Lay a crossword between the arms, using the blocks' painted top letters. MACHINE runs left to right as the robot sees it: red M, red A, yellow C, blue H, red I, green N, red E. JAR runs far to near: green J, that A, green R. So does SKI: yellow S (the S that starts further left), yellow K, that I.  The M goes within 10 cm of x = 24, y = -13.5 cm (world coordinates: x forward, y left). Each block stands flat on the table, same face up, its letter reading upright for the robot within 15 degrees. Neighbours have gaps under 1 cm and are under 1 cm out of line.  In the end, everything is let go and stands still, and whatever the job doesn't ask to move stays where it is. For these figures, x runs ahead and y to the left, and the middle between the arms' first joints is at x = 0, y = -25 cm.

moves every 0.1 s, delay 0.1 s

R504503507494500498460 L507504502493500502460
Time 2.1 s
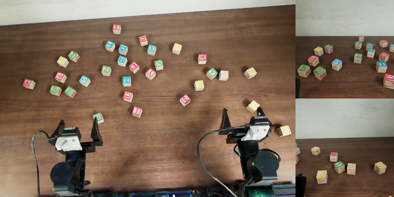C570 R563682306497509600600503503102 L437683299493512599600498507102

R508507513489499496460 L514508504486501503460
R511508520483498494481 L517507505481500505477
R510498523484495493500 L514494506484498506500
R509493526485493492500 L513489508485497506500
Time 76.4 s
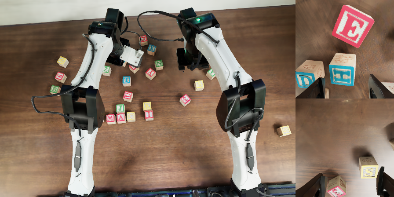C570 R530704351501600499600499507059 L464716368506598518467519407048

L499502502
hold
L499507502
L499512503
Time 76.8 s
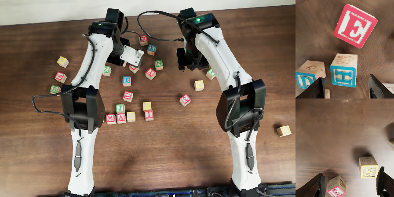C570 R530704351501600499600499507059 L464717369507598518467520408048

L499516502
L499517500
L499513500
L499509500
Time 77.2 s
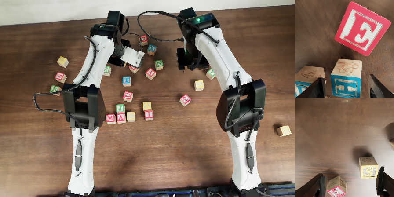C570 R530704351501600499600499507059 L464721370507598519467520408048

L499505499499500500460
L499503499499500500460
L499502499499500500469
L499502499499500500470
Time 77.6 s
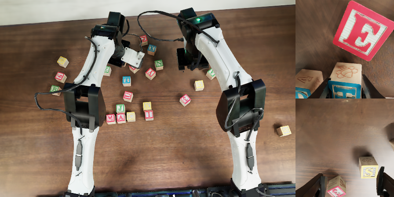C570 R530704351501600499600499507059 L464723370507598519467520408032

L499489500501500500470
L499476502
L499462501502499500490
L500449505506499499490
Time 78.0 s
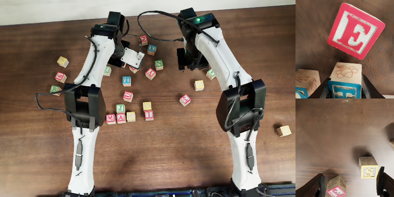C570 R530704351501600499600499507059 L464722369506598516467517407032

L503447498507496499490
L505447489506494499490
L508446476506493499490
L510443469508492499490
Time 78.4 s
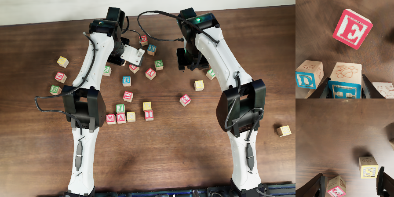C570 R530704351501600499600499507059 L465715366506599515470516406032

L511451467508492499490
L510463465506491500490
L508474464505490500490
L507479464504490500490
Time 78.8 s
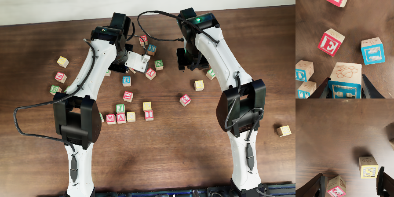C570 R530704351501600499600499507059 L469707354505598517476518405032

L507476465505490500490
L508473467506490499490
L509473467507490499490
L509475467507490499490
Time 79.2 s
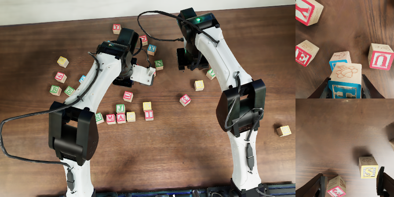C570 R530704351501600499600499507059 L473707343503599516483516403032

L508477466506489499490
L508478467506489499490
L508479467506489499490
L508480468507489499490
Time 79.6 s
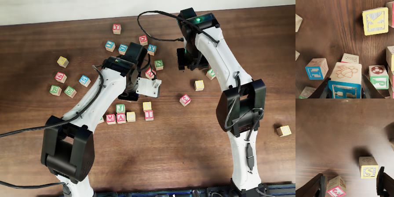C570 R530704351501600499600499507059 L477706328501599516491516402032

L508484469506489499490
L506486472506490499490
L503488480505491499490
L501490485505492499490
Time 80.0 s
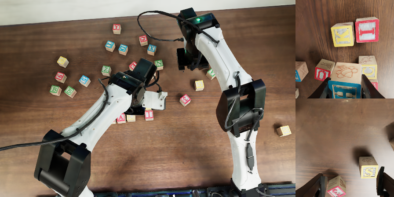C570 R530704351501600499600499507059 L481706317499599516498516401032

L501491490505493499490
L501491491505494499490
L501490493506495499490
L499490497506496499490
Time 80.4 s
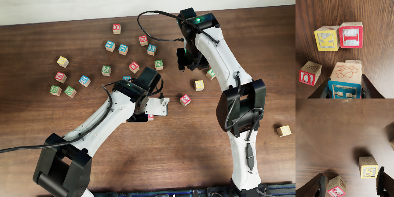C570 R530704351501600499600499507059 L482709312498599515503515401032

L498491500506498499490
L497492502505498499490
L497493502505499500490
L498493503505499500490
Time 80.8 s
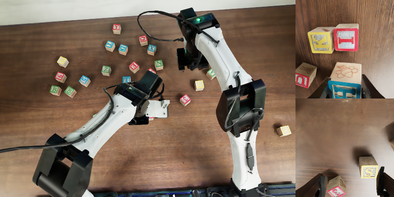C570 R530704351501600499600499507059 L482711311497599516505516401032

L498492503504499500490
L498491502504500500490
L498491502504500500490
L498491502504500500490
L498491502504500500490
L498491502504500500490
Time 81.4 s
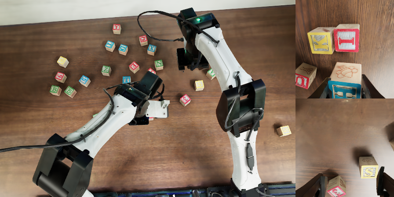C570 R530704351501600499600499507059 L482711311497599516506516402032

L498490502504500499490
L499490502503500499490
L500492502
L500497501
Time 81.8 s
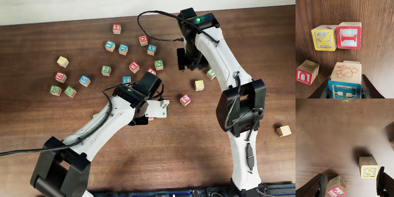C570 R530704351501600499600499507059 L482709311497598519506519402032

hold
hold
L501507501
L502516501
L501525500
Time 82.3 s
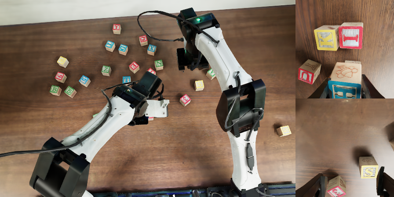C570 R530704351501600499600499507059 L482709312498598521506521402032

L499532496496500501490
L498533495495500502490
L497533495495500503490
L497529494495500503490
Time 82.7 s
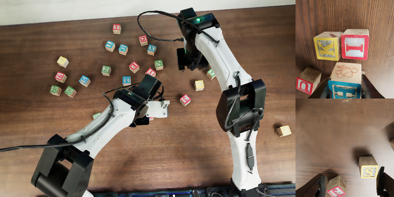C570 R530704351501600499600499507059 L483714313500597523507523403032

L497525494495500502490
L497520495495500502490
L497517495496500502490
L497516495496500502490
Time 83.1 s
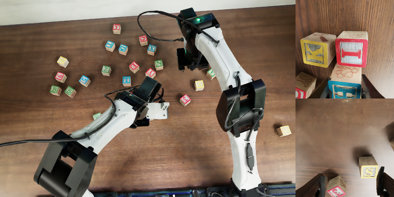C570 R530704351501600499600499507059 L483718313499597522506522403032

L497515495496500502490
L498514495496500502490
L498514495496500502490
L498512496496500502490
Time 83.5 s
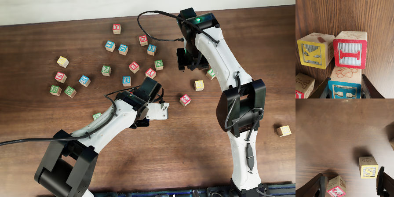C570 R530704351501600499600499507059 L483718313499598522506522403032

L499508497
L500503499499500500540
L500501500500500500540
L500501500500500500532
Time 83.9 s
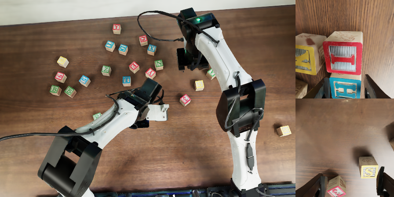C570 R530704351501600499600499507059 L482721312497598519506519402053

hold
L501486502502500498500
L503472504505500496500
L501459503505495495500
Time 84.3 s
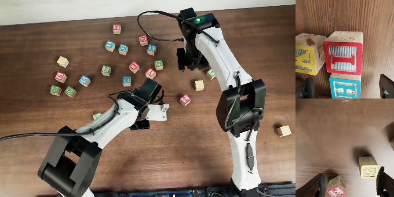C570 R530704351501600499600499507059 L482721311497598519506519402070

L501447503505490493500
R495500502501492502500 L500450507505483491500
R491500504501485503500 L500457510506478489500
R487500504501479504500 L494466508504474489500
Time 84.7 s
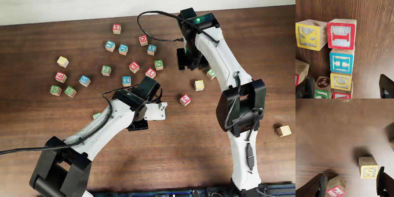C570 R529704351501600499599499510059 L481712309497598517514518403070

R484501506502475505500 L489470507503472489500
R483501506502474506500 L487473506503471489468
R481501505502472506500 L486476504502471490468
R479501506503472507500 L484480501501472491484
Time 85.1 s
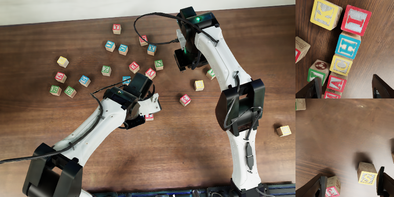C570 R527704352497600499595503531059 L476709309498599516540515410048

R478501506504471507500 L482485498499472492500
R476501506504471507500 L481488496499472492500
R475500506504471506500 L480490493498472493500
R475500506505471506500 L480490494498472493500
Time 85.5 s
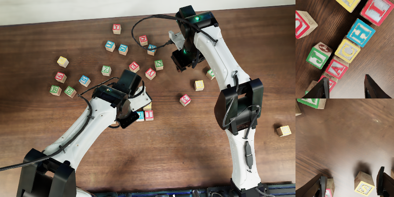C570 R524704354492600501584506554059 L470707308499599513564511424039

R475501504505470506500 L481489496499472493500
R475501504505471506500 L481489497500472493500
R475501505506471506500 L481489497500472493500
R475501506506471506500 L481489497499472494500
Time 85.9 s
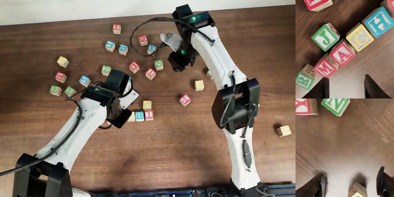C570 R520704356488599502567507574059 L464707307501600510582505444039

R475500505506471506500 L481490497499472494500
R475501505506471507500 L482490497499472494500
R475501504506471506500 L482490497499472494500
R474501504507471506500 L482490497499472495500
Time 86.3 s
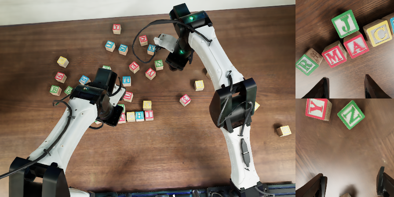C570 R515705358483598503545505589059 L458706306502600507595500468039

R474502504508471506500 L481490497499472495500
R474502504508471507500 L481490497499472496500
R475503503508471506500 L481491497499472496500
R476505503508471506500 L481492500500472496500
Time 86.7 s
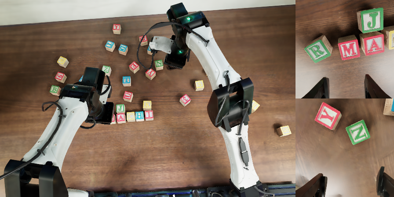C570 R511705360477597505521500598059 L452706306503600504600497495039

R475505503508471506500 L481492503500472496500
R477506503508472506500 L483496502499473497500
R479507503508475505500 L486499503499475497500
R482506501507479505500 L489501502498479497500
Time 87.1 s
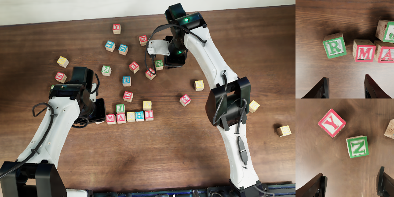C570 R507707362472596506496493600059 L446706306505600503597495522039

R485508498503485504500 L492504501498486498500
R488511494500490502500 L496506501498492499500
R489512494498494502500 L497507501499495499500
R490514495498496502500 L498508501499497499500
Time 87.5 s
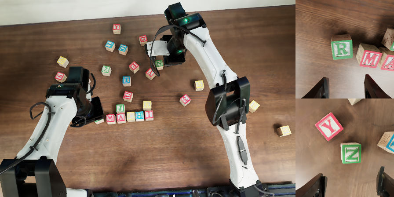C570 R506707363469595508483486598059 L444708307506600502594494534039

R490515495498497502500 L498509500498497499500
R490514494497497501500 L497507500
R491512493497497501500 L497504500
R491509493497497501500 L497501500
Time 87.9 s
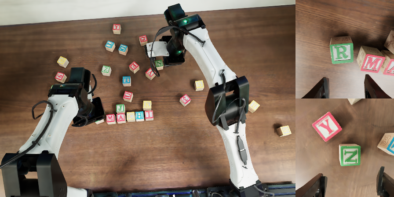C570 R505709364469595508482486597059 L444710307506600501594494535039

R491506493498497502500 L497500500
R491505494498498502500 L497500500
R491505493498498502500 L497500500
R492505494498498501500 L498499501
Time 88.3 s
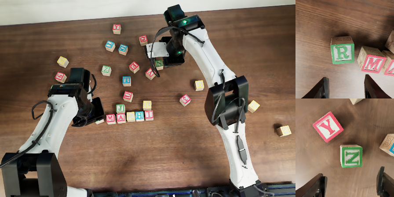C570 R505710364469595507482486597059 L444710307506600500593494536039

R494504495
R497502498
R500502499
R501502500
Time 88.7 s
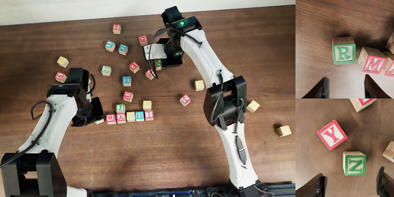C570 R503710362468594506480487597059 L444710307506600500593494537039

hold
hold
hold
hold
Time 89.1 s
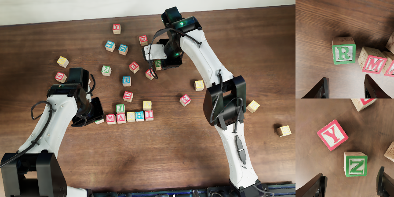C570 R503711362468594505480488597059 L444710307506600500593494537039

hold
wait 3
R499506503501502500512
R496514505501504500512
R497522505500504500506
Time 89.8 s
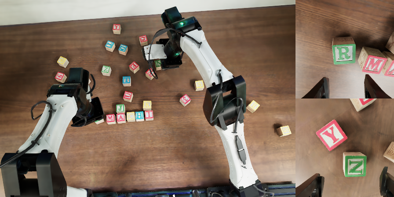C570 R502712363467594506480487597068 L444710307506600500593494537039

R498526503498504499500
R498526502497503499500
R498524501497503499500
R498517502
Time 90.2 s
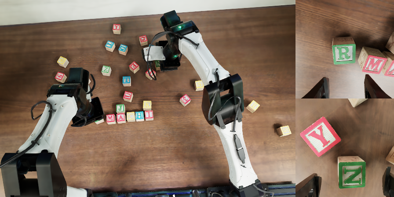C570 R502718365467594506482487598070 L444710307506600500593494537039

R497510503
R498506502
R498503502
R498501502
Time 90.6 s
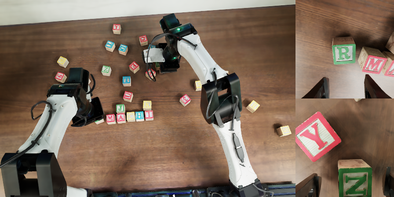C570 R502722365468594505483489598070 L444710307506600500593494537039

R498500502
R498500502
R498500501
R498501501501501500460
R499501500500501499460
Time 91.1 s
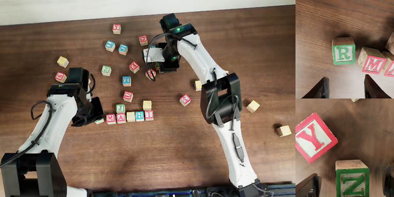C570 R501722366467594506484488598060 L444710307506600501593494537039

R500502498499500499460
R501502498500500499468
R500487500503500500470
R500473500505500501470
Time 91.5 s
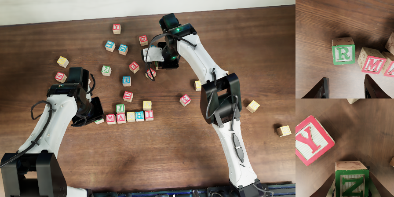C570 R501722366467594507484487598031 L444710307506600501593494537039

R501459499505500501470
R501446498505500501490
R502435494506501502490
R500427494509502503490
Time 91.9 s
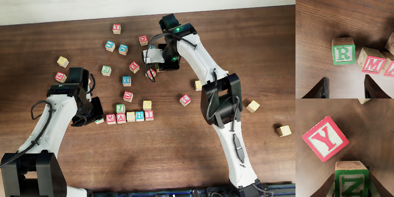C570 R502720362469595504484491598031 L444710307506600501593494537039

R502433482509503503490
R504448469506503502490
R506468462503503501490
R507479461502503501490
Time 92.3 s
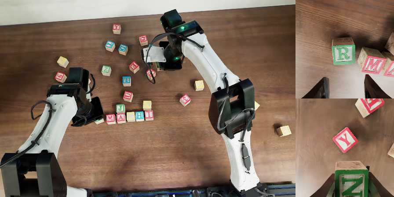C570 R502706357467594508486487598031 L444710307506600501593494537039

R507483461503503501490
R507481461504503502490
R506479462505503502490
R506479463505504502490
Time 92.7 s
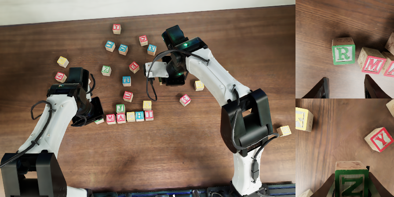C570 R504705340468595507488488599031 L444710307506600501593494537039

R506481464504504502490
R506483464504504502490
R506484465504504502490
R506485465504504502490
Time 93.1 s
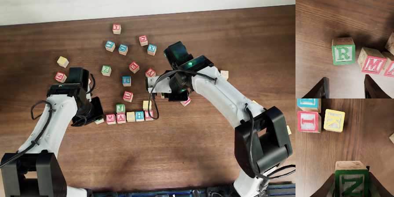C570 R506704327468594508490488599031 L444710307506600501593494537039

R505488466503504501490
R505491470503504501490
R503493478503503501490
R502496485503503501490
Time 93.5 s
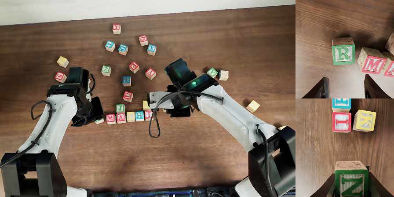C570 R507704315469595509492488599031 L444710307506600501593494537039

R501498489503503501490
R500498491503503501490
R500496493503502501490
R499495498503502502490
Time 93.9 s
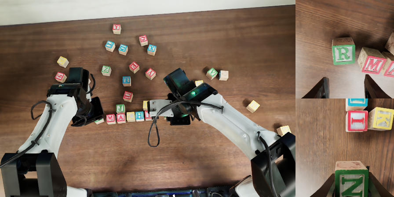C570 R508707309470595508494490599031 L444710307506600501593494537039

R498496502503501502490
R498497504503501502490
R498499504503500501490
R498501503
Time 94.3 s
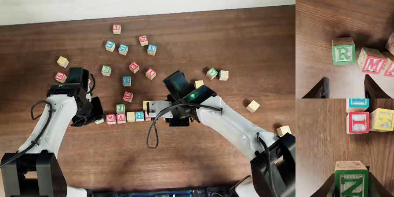C570 R507708309469595509495489599031 L444710307506600501593494537039

R499501502
hold
hold
hold
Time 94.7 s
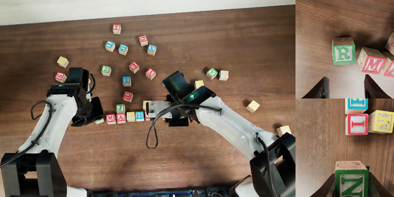C570 R507708309469595510495488599031 L444710307507600501593494537039

hold
hold
hold
hold
